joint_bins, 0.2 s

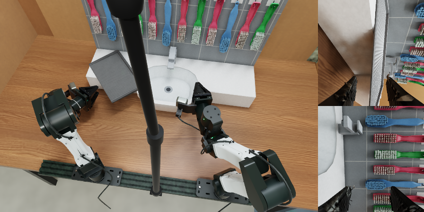R joints 30 69 18 50 15 -90, 335 -111 225, 97 25 -2, 2 0 100, 43. L joints 39 100 27 44 65 -61, 348 334 109, 86 -47 -21, 16 -14 98, 39. Camera -210 -34 981, 51 7 -86, 13 -99 0

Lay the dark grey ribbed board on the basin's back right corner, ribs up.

128 128 128 128 128 128 113 122 134 128 139 122 121 105
